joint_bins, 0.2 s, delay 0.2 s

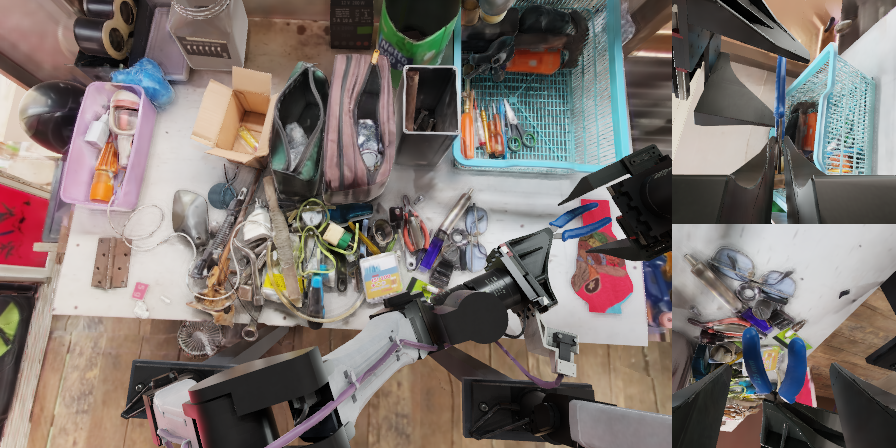R joints -8 102 94 -83 0 56, 302 -311 220, -2 1 -100, -89 -45 2, 74. L joints -68 129 75 56 -5 72, 275 -256 216, 45 -89 3, -27 -16 -95, 6. Camera 197 41 706, 18 2 -98, 5 -100 -2

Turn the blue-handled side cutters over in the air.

128 128 128 128 128 128 217 129 128 128 128 130 127 0
